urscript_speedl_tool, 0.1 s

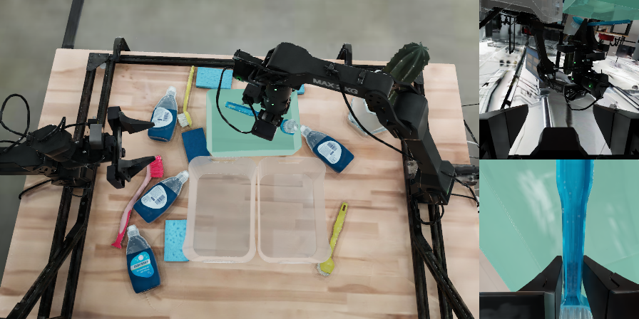R 87 850 372, -2 100 -9, 39 9 91, 12. L -195 731 268, 99 -8 14, -13 16 98, 80. Camera 939, 0 95 30, 100 0 0

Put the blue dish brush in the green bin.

speedl(in_tool([-0.009, -0.014, -0.004, -0.05, 0.00, -0.15]), a=5) # right
rq_move(255) # right
speedl(in_tool([0.000, 0.000, 0.000, 0.00, 0.00, 0.00]), a=5) # left
rq_move(0) # left
